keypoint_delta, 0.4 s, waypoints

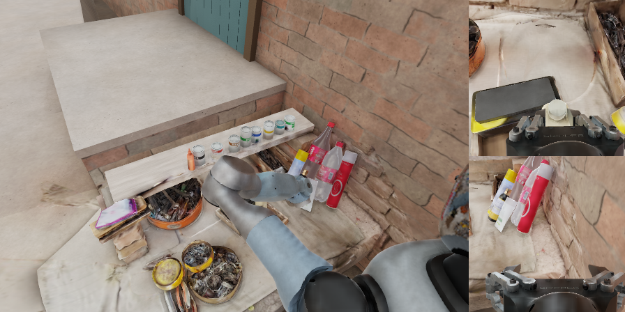R 690 867 502, -27 58 77, 94 0 33, 104. L 137 969 767, -30 78 55, 87 -2 50, 34. Camera 1099, 1 69 72, 100 -1 0

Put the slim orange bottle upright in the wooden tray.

L501457476499500499506500505
